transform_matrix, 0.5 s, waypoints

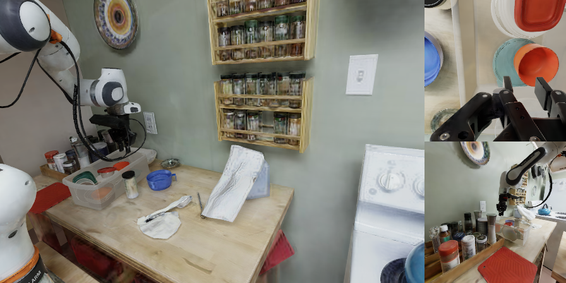R 531 274 151, 1 13 -99, -14 98 13, 33. Camera -72 -591 524, 78 52 -35, 52 -85 -8
matrix: -0.990 -0.138 0.006 0.531 -0.136 0.982 0.129 0.274 -0.023 0.127 -0.992 0.151; gripper: 0.033

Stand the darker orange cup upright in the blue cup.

matrix: -0.992 -0.129 -0.009 0.528 -0.129 0.989 0.078 0.295 -0.001 0.079 -0.997 0.148
